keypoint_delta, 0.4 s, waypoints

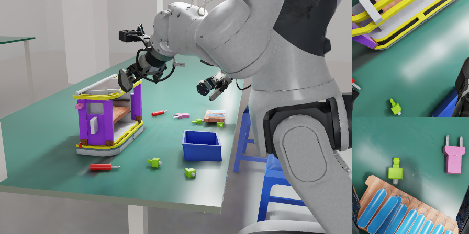R 106 351 1447, -74 63 -24, -35 -5 94, 100. L -107 236 1123, -46 70 55, 76 -1 64, 102. Camera 452, 0 29 96, 100 0 0

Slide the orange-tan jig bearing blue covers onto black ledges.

R507511466418469569562527582 L501501500499499500499499500
